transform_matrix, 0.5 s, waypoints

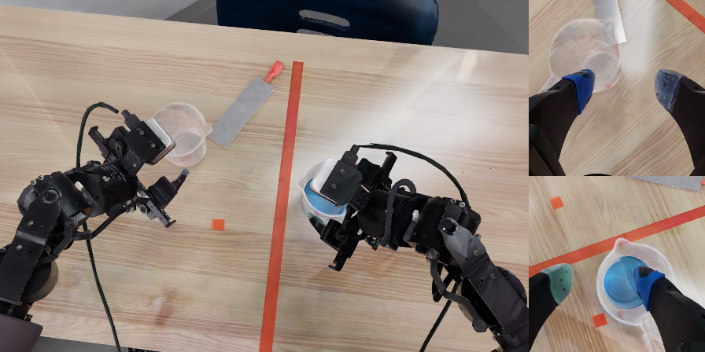R 318 -46 137, 31 62 -72, 93 -36 9, 49. L 351 174 134, 60 -41 -69, -66 -74 -13, 50. Camera 141 9 763, 30 4 -95, 13 -99 0
right matrix: 0.208 0.928 0.308 0.318 0.699 -0.361 0.617 -0.046 0.684 0.087 -0.725 0.137; gripper: 0.049
left matrix: 0.461 -0.657 0.597 0.351 -0.530 -0.743 -0.408 0.174 0.712 -0.128 -0.690 0.134; gripper: 0.050

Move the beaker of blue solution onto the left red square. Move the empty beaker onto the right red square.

right matrix: 0.206 0.932 0.298 0.308 0.737 -0.349 0.579 -0.057 0.644 0.100 -0.758 0.118; gripper: 0.045
left matrix: 0.477 -0.689 0.545 0.371 -0.569 -0.715 -0.406 0.168 0.670 -0.117 -0.733 0.126; gripper: 0.045
